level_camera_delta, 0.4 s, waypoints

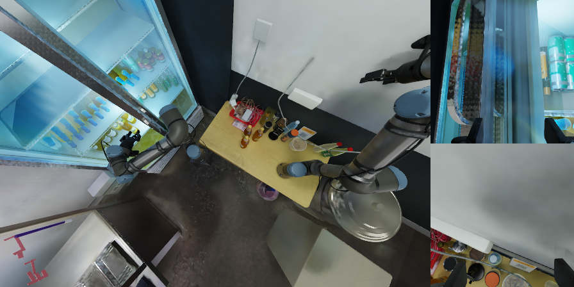R 666 521 411, 6 89 46, 99 1 -16, 88. L -713 826 330, -6 41 91, -100 0 -6, 64. Camera 1226, -9 96 26, 100 9 0

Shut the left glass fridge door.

R500500500 L489501520500502500499
